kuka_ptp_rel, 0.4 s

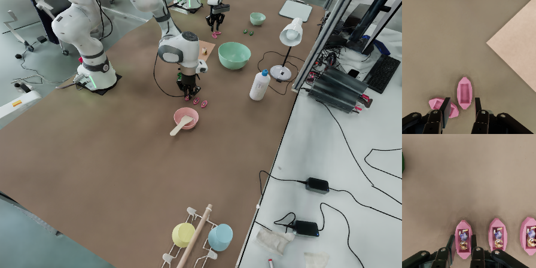R joints 6 20 8 -140 -9 159 -67, 466 -394 20, 0 0 -100, 100 1 0, 25. L joints -34 8 -6 -157 10 173 -12, 327 247 51, 11 -9 -99, -60 -80 1, 37. Camera 861 -1142 883, -21 53 -82, 89 45 6

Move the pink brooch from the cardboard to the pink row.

R: PTP_REL {A1 -0.14, A2 -0.43, A3 0.17, A4 -0.07, A5 0.05, A6 -0.18, A7 -0.01}
R: GRIP(36.0)
L: PTP_REL {A1 -0.08, A2 -0.09, A3 0.13, A4 -0.06, A5 0.16, A6 -0.03, A7 -0.21}
L: GRIP(36.5)
